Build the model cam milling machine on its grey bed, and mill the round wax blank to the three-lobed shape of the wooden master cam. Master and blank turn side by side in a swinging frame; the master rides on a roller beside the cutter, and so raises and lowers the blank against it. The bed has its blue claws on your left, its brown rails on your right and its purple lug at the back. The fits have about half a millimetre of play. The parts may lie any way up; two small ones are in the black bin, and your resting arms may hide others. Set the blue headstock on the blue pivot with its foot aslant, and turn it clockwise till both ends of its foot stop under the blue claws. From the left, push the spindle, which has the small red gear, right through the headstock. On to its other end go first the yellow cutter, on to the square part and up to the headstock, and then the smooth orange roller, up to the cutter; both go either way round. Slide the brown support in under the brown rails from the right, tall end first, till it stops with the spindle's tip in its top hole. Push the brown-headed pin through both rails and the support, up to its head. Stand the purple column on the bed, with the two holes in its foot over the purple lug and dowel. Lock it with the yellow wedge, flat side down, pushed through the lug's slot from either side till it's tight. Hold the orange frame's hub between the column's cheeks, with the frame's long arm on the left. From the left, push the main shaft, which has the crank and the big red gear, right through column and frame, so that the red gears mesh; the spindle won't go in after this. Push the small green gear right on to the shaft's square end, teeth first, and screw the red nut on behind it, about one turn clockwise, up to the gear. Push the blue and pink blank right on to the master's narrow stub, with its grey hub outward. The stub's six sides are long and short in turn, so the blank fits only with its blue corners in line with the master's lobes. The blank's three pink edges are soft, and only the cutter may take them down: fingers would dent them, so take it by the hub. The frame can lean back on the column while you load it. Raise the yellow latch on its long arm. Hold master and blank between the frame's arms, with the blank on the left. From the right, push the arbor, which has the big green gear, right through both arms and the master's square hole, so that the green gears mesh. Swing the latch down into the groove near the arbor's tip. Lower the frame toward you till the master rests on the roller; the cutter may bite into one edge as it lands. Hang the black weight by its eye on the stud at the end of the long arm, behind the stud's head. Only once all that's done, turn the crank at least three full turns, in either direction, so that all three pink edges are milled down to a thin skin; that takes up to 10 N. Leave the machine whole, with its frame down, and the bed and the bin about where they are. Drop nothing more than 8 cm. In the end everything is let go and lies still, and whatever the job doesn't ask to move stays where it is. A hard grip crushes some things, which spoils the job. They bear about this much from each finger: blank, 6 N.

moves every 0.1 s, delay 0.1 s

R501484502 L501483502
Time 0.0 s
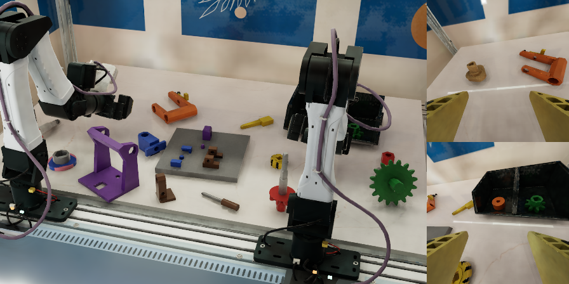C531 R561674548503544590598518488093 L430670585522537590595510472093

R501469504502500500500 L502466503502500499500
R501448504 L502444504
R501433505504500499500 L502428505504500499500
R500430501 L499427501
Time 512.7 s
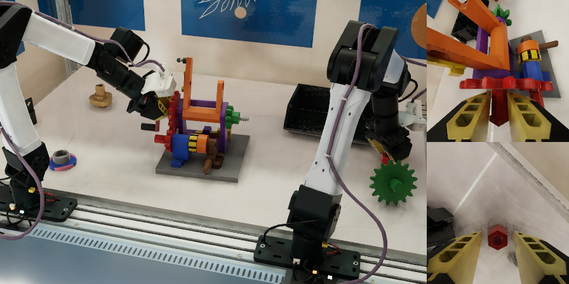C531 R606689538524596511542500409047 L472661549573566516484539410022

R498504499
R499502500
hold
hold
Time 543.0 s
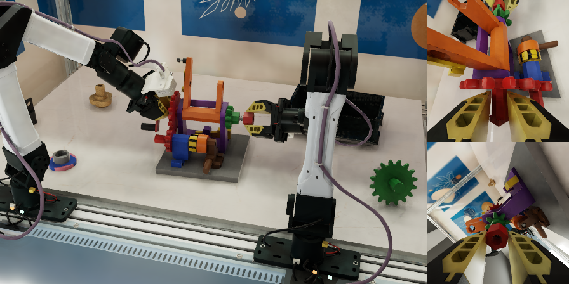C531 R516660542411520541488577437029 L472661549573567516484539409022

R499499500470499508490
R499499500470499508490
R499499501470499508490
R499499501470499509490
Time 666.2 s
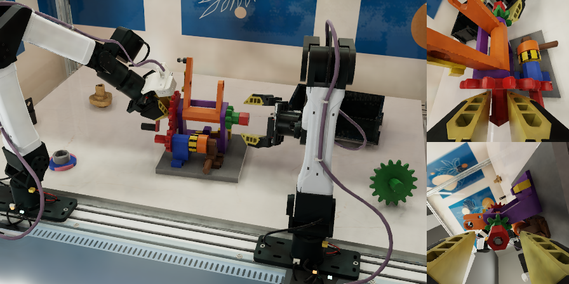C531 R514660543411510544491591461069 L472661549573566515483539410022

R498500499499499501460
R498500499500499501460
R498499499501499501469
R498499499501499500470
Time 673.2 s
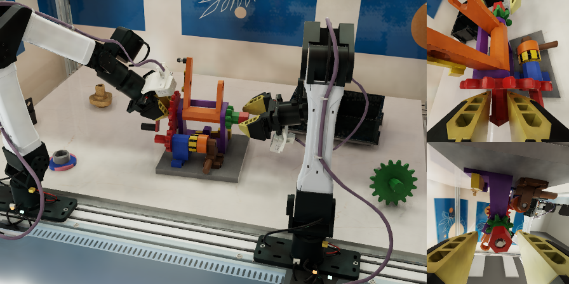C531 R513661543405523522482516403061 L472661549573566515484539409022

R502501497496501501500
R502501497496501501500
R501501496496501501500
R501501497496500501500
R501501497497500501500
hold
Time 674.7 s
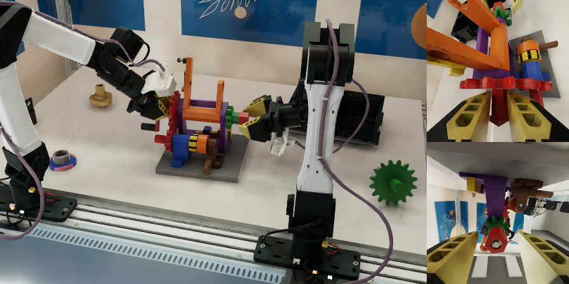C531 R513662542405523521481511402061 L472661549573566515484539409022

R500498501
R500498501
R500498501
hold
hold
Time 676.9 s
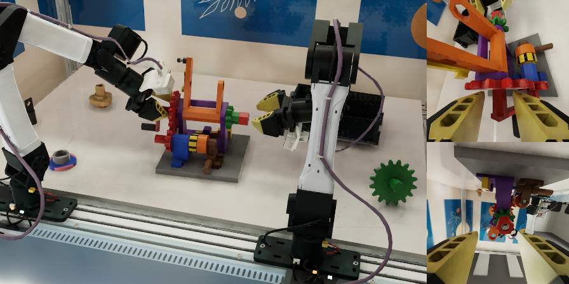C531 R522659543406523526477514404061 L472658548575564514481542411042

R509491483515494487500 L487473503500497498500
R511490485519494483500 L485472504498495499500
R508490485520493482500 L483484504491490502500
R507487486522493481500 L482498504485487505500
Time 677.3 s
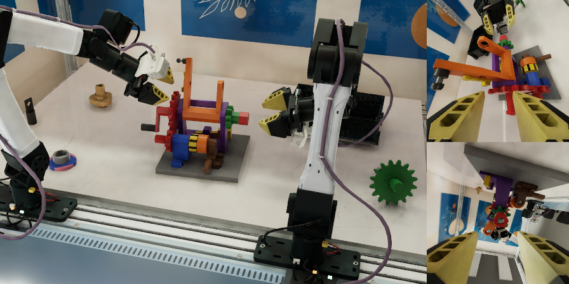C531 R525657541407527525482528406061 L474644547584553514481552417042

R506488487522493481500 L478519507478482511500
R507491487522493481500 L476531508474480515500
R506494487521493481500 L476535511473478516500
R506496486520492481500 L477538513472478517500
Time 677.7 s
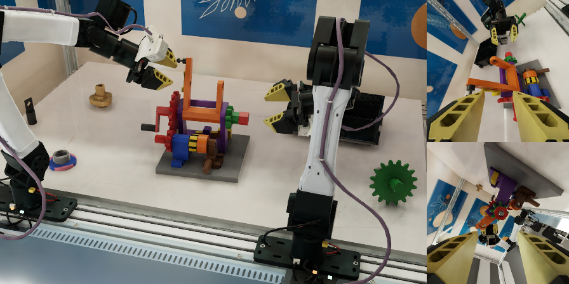C531 R527653539409533527492550414061 L476634546588547511483550415042

R506498486519492481500 L477540513472477518500
R507499485519492481500 L477540514471477518500
R507499485519492480500 L476537513472477518500
R507499484518492480500 L476536513473477517500
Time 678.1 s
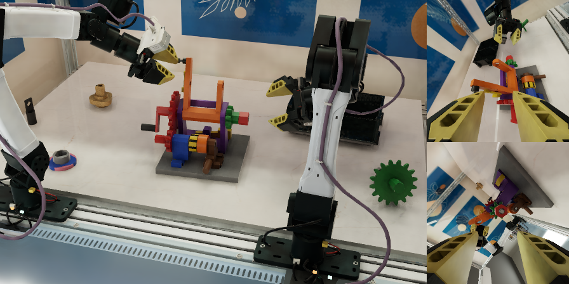C531 R529651537413540529507568427061 L477631546587548509488540409042

R507499483518492480500 L476536513473477517500
R507501483517492480500 L476536513473477517500
R508501484518492480500 L476535513473477517500
R508501485518491480500 L476535514473477517500
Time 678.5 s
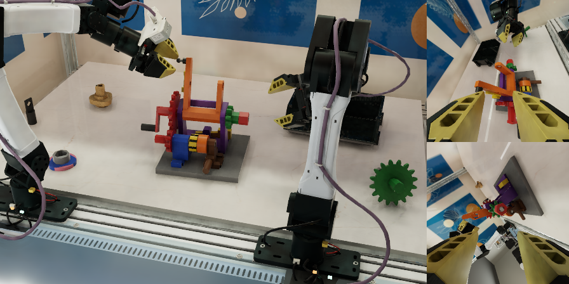C531 R531649535417546531522579442061 L477627546587548509493531405042

R509500486518491480500 L476537513472477518500
R509500486518491479500 L476538514472477518500
R509499486518491479500 L476540514472477518500
R509499486518490478500 L476541514473477518500
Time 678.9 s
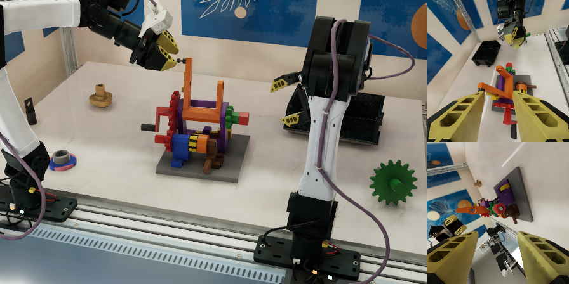C531 R533647533422552534538584460061 L478624546587548507497520402042

R510500486517490478500 L476542515473477518500
R510500486517490478500 L477543515473477517500
R511500486517490478500 L477544515473477517500
R511499486517490477500 L477544516473477517500
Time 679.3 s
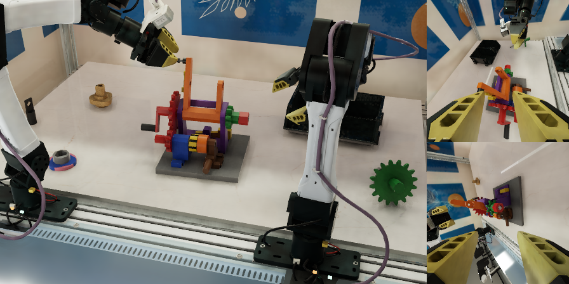C531 R535645531426557537552582477061 L478623546587549507501511401042

R511500486517490477500 L477543517474477518500
R511500486516490477500 L478543517474477517500
R512501486515490477500 L477543517474477517500
R512501487515490477500 L477544517474477517500
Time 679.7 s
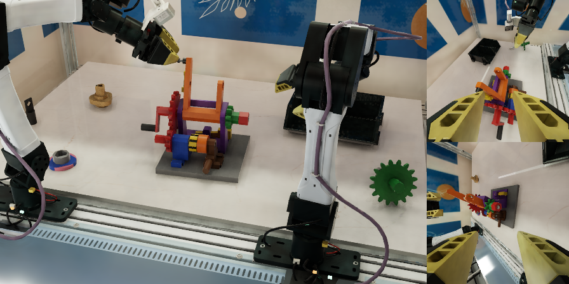C531 R537643529432561541566575497061 L479623547587549506506500400042

R512500487515490476500 L478544517474477518500
R513500486515489476500 L478544517474477518500
R513500486515489475500 L478544517475477518500
R514500486514489475500 L477544516475478518500
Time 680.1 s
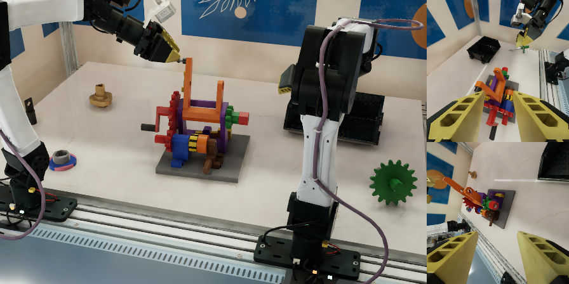C531 R540641527440566545578560517061 L479622547587549505512489401042

R513500486513489475500 L477544516476478518500
R514500486513490475500 L478544516476478518500
R514500487513490475500 L478544517476478518500
R514500487513490475500 L478544517477479518500
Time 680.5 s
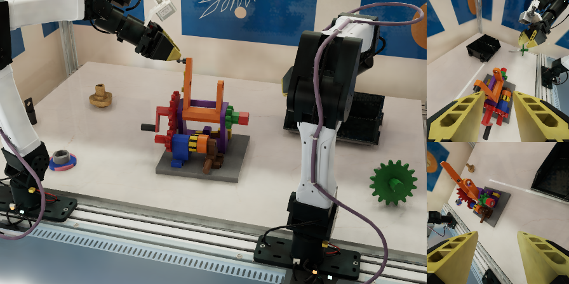C531 R542639524447570549585541533061 L479622548587549504516480403042

R514500487511490475500 L479544516477479518500
R514501488510491476500 L479544516478479518500
R513500491510492478500 L481548516479480518500
R512498494510492479500 L483551517481480518500
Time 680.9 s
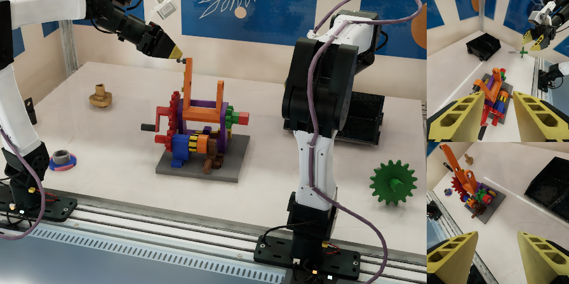C531 R544637522454572552586522546061 L480622548587550504520473406042

R510500495507495484500 L483551517482481518500
R509500498505496487500 L481553517484482519500
R509499500505498488500 L481554517485482519500
R509497501505498489500 L480557517485482520500
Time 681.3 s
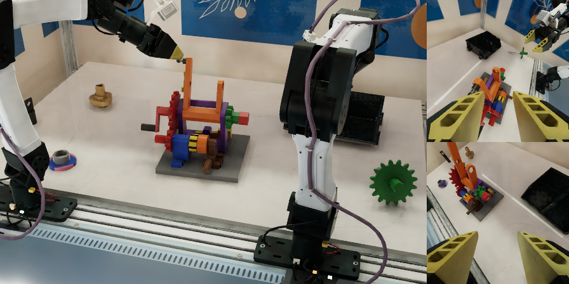C531 R545637521457573553584513552061 L480623548586550503522469407042

R508495502506499489500 L480559516485482520500
R508493504507499489500 L479561516485482521500
R508492504507499489500 L478562516485482521500
R508492504507499490500 L477559517486482521500
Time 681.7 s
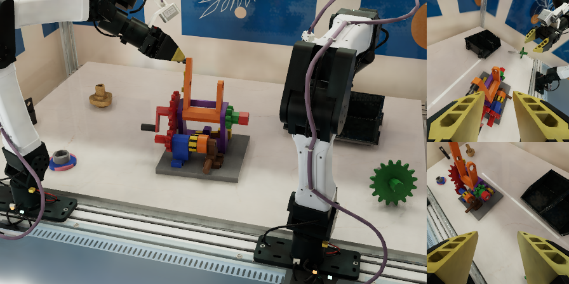C531 R545637521457573553583510554061 L481625548586551502522467408042

R508492504507500490500 L477557517487482521500
R508492504506501491500 L477555518488482521500
R508492504506501491500 L477555517488482521500
R508492504506501491500 L477555518488482521500
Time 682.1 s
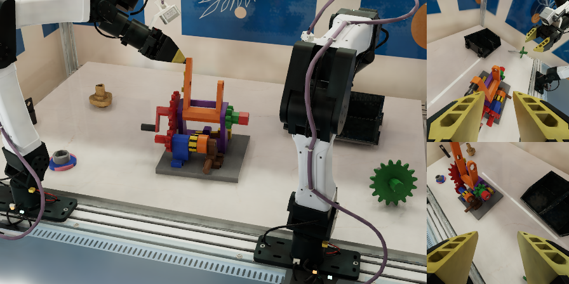C531 R546637521458574553583508555061 L481625548586551502522466408042

R507493504506501492500 L477554518488482520500
R506495504504501495500 L477549516489483519500
R504498503502501497500 L479536513493486516500
R502500502 L481530513496488515500
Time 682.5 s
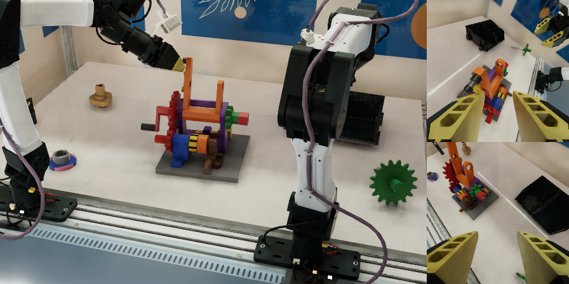C531 R548635522463574557584500554061 L479634550581559503532460414042

L485519509499491511500
L489508506501494507500
L493503505502496505500
L496500503502498502500
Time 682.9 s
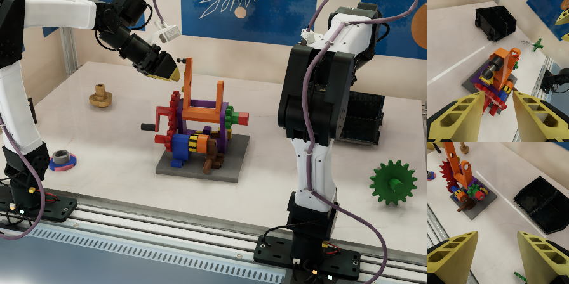C531 R548635522464574557584499554061 L476640551575566506541461417042

L499497502
L500495501
L501495500
L501495500
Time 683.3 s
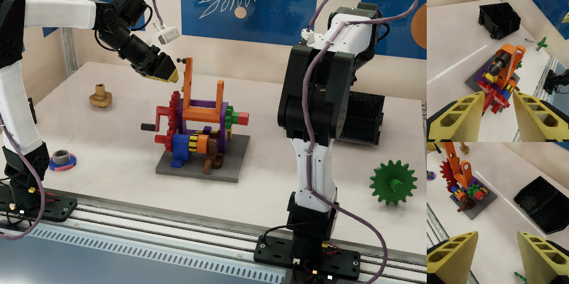C531 R548635522464574557584499554061 L475640552574567508543462418042

L501495500
L501495500
L501495500
L501495500
L501495500
L501495499
L501496500
L502497500
L502498500
L502498500
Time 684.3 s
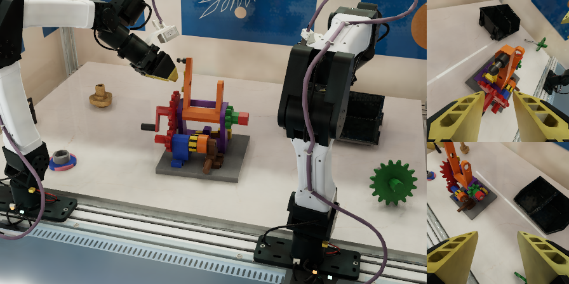C531 R548635522464574557584499554061 L475640552574567508543463418042

L502499500501501500460
L502498500501501500460
L502498500501501500482
L502499500
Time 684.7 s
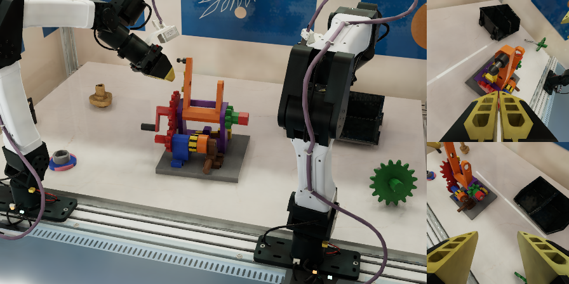C531 R548635522464574557584499554061 L475640552574567508543463418000

L501498500
hold
hold
hold
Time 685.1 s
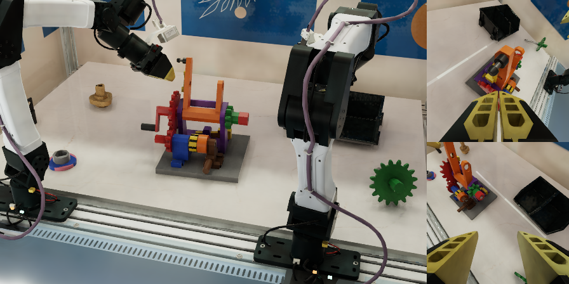C531 R548635522464574557584499554061 L475639552574567508542463417000

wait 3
L499503498
L498505497
L500507497
L502509498
L502509498
L504511498
L506513499
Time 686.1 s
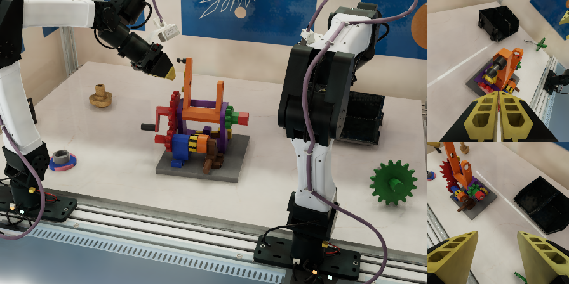C531 R548635522464574557584499554061 L476639552574566509542464417000

L506515499498499500500
L506518500
L507521501497498501500
L508522501497498502500
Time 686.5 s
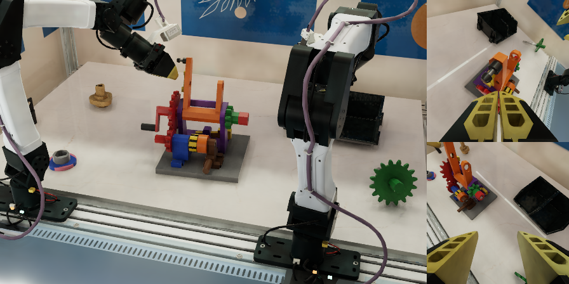C531 R548635522464574557584499554061 L477638552576565509540465415000

L507523501496498502500
L505524504496497503500
L504525505496497503500
L504525506496497503500
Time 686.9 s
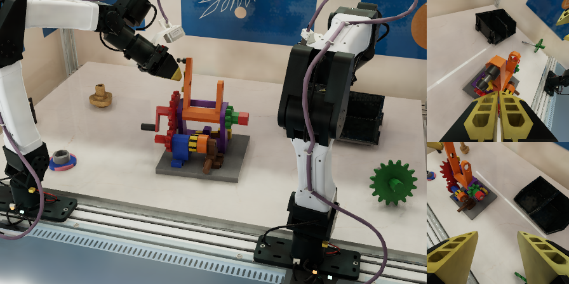C531 R548635522464574557584499554061 L480639552576564508539464415000

L503525508496497503500
L503524509497497503500
L502522509497497502500
L502519511498497502500
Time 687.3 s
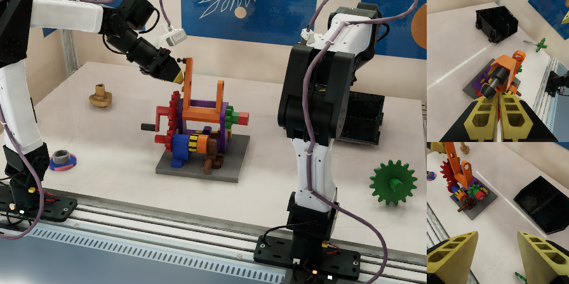C531 R548635522464574557584499554061 L480642553575565508540464416000

L503518512498498502500
L503517511498498502500
L504513513
L504509515
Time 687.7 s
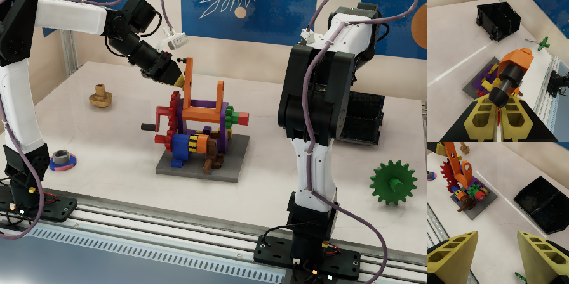C531 R548635522464574557584499554061 L481645554574567506541463417000

L504506513
L503506510
L503506508
L503506508
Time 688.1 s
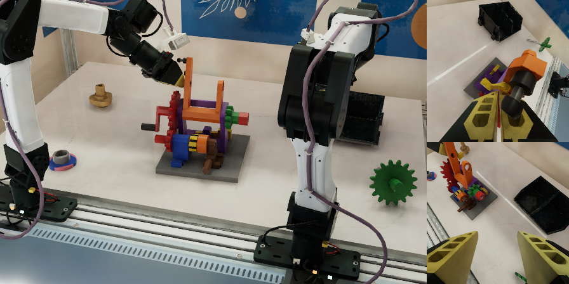C531 R548635522464574557584499554061 L481646556574567507541463417000

L503506508
L503506508
L502505506
L502502505
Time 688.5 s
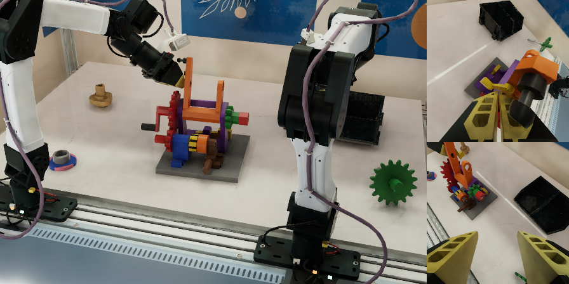C531 R548635522464574557584499554061 L481647557574567507542462418000

L502500503
L502499502
L501499502
hold
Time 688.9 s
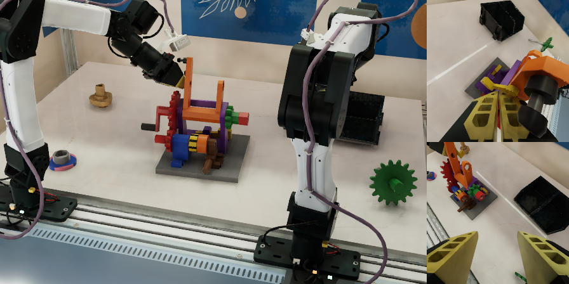C531 R548635522464574557584499554061 L481647557574567507542462418000

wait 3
L495497495
L491495490499500500500
L488493487
L488493487
L485488489
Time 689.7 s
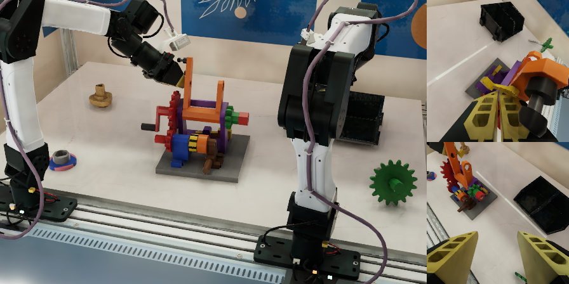C531 R548635522464574557584499554061 L481646557574566508542463417000

L483485492499500500500
L482489494
L483490493
L486492489497502502500
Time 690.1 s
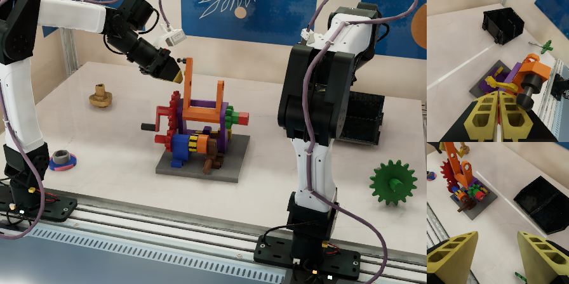C531 R548635522464574557584499554061 L479644559575565511543464417000

L488493487496502502500
L490494485496502502500
L490496485495501502500
L490496485495501502500
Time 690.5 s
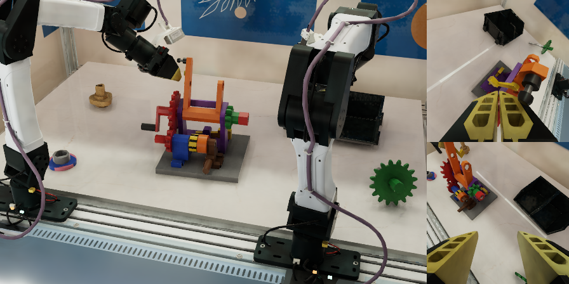C531 R548635522464574557584499554061 L479643560575565511542465416000

L490496485495501502500
L490496487495501502500
L492498490496500502500
L495501493497500502500
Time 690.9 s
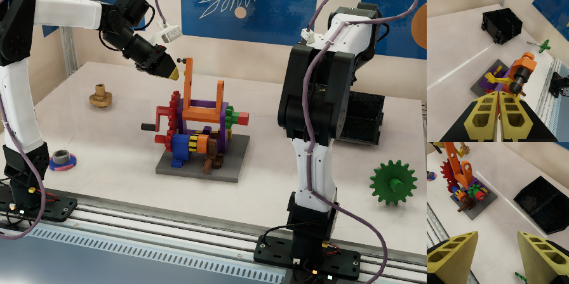C531 R548635522464574557584499554061 L477642558575565509541464416000

L497503495
L499503497
L500502499
hold
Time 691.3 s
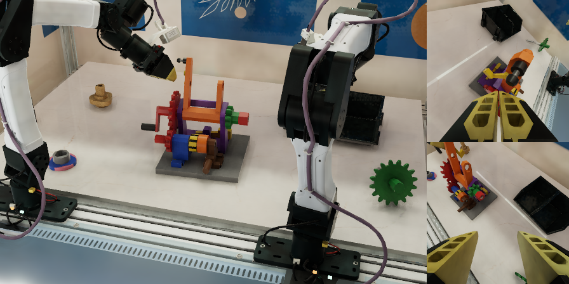C531 R548635522464574557584499554061 L476642557574567508542463417000

hold
L502489502500500500540
L503478504500500500540
L504459505500500500540
L503450505499499501518
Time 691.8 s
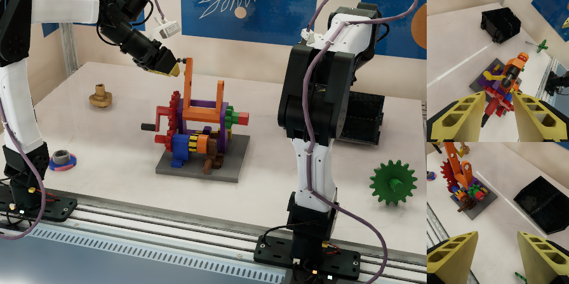C531 R548635522464574557584499554061 L477634558575565509541464416047

L496452507497495504510
L489462510493491508500
L484494523492486511500
L481521536492481512500
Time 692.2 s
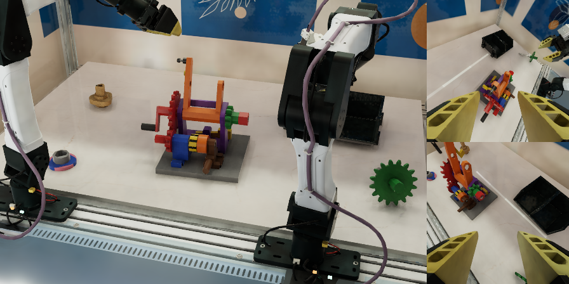C531 R548635522464574557584499554061 L476610560577561515542468415057

L482537538492481512500
L482545538492482512500
L481549537492482512500
L479554537492481512500
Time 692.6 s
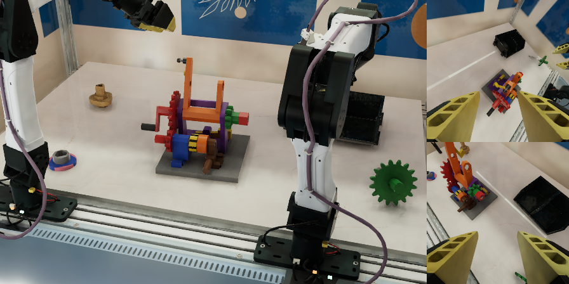C531 R548635522464574557584499554061 L472615568570567522555468423057

L484549531493485511500
L484546534496484510500
L482542539498482509500
L479542540499481509500
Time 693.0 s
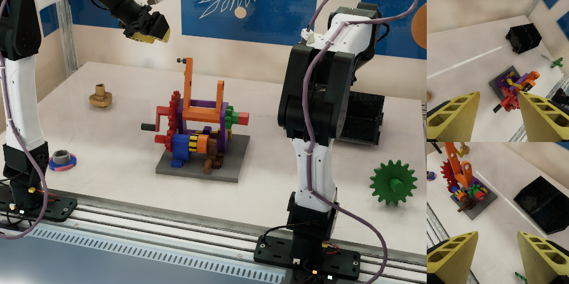C531 R548635522464574557584499554061 L465625574561575527568469433057

L476544543499480509500
L474545543499480509500
L475543540499481509500
L472543539499480509500
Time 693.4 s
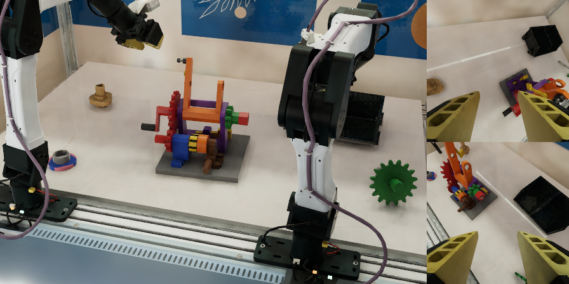C531 R548635522464574557584499554061 L458633583551579535579474445057

L470543538500479509500
L470542536500480509500
L467543535500479509500
L465543535500479509500
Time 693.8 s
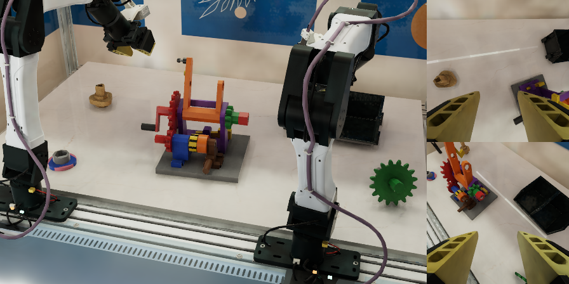C531 R548635522464574557584499554061 L450641591540582542588479458057

L467541532500480509500
L464541531500479509500
L462542529500479509500
L463540526500480509500
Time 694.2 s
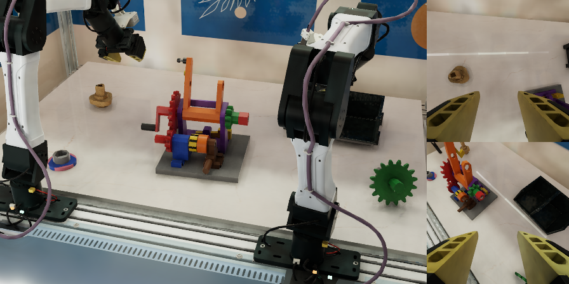C531 R548635522464574557584499554061 L443647596530583547594483470057

L460541525500479509500
L459541524501479510500
L460540522501480509500
L462538520500481509500
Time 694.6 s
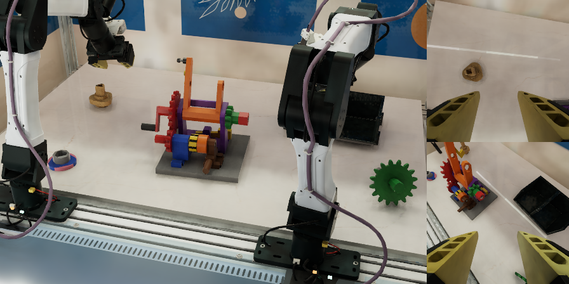C531 R548635522464574557584499554061 L432654601517585550598489485057

L466534518500483508500
L470532515500485508500
L473530512500486507500
L476530510500488506500
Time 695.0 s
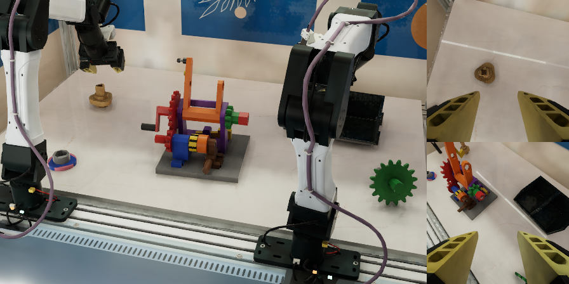C531 R548635522464574557584499554061 L425659605507585552600494496057

L480527509500489506500
L482527509499491505500
L484527510499492505500
L484528510499492505500
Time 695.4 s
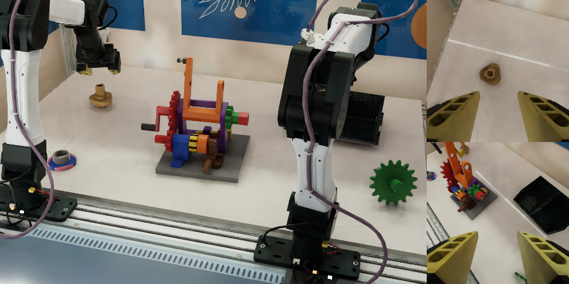C531 R548635522464574557584499554061 L421661606503585553600496501057

L485527510499493505500
L486526510499493504500
L487524508499493504500
L488522507499494504500
